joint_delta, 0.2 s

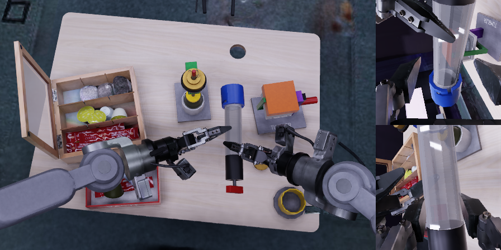R joints 1 14 -57 120 133 -20 12, 419 -89 190, 36 70 -61, 9 -68 -73, 41. L joints 17 -38 48 -111 48 -6 -1, 447 -62 206, 43 -87 -25, 3 29 -96, 63. Camera 169 -5 1165, 29 3 -96, 9 -100 0

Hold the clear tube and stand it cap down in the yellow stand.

R500500500500500500500459 L496470502522503504507501
